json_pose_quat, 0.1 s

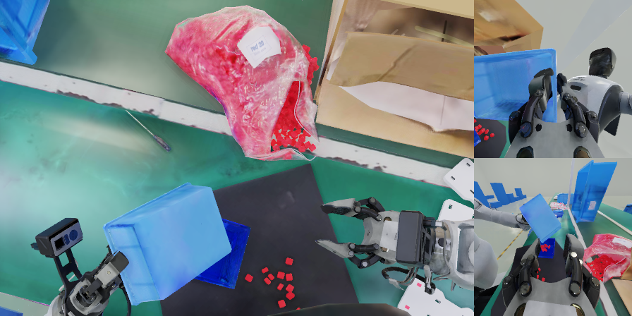R 276 -149 240, 38 92 9, 93 -38 0, 46. L 287 143 258, 35 -64 69, -41 55 72, 5. Camera 201 -2 1025, 25 -5 -97, -20 -98 0
{"right": {"position": [0.276, -0.149, 0.240], "rotation": [0.412, -0.560, -0.375, -0.612], "gripper": 0.046}, "left": {"position": [0.287, 0.143, 0.258], "rotation": [0.878, 0.388, 0.078, 0.270], "gripper": 0.005}}

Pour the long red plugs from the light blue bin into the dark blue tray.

{"right": {"rotation": [0.412, -0.560, -0.376, -0.612]}, "left": {"position": [0.281, 0.120, 0.274], "rotation": [0.848, 0.449, 0.037, 0.279], "gripper": 0.000}}
